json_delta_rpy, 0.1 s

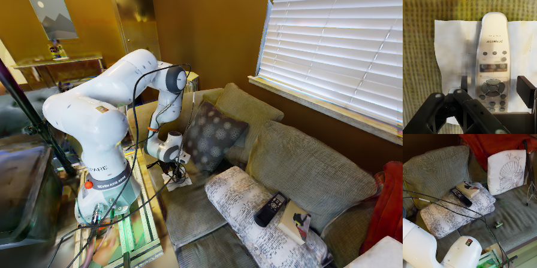R 272 218 -350, -10 -4 -99, 1 100 -4, 63. Camera 98 -479 517, 38 71 -59, 88 -47 -1

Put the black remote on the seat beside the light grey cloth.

{"arm": {"position": {"x": 5.5, "y": -5.1, "z": 20.3}, "rotation": {"roll": -0.2, "pitch": 0.0, "yaw": 0.0}, "grip": 0.86}}
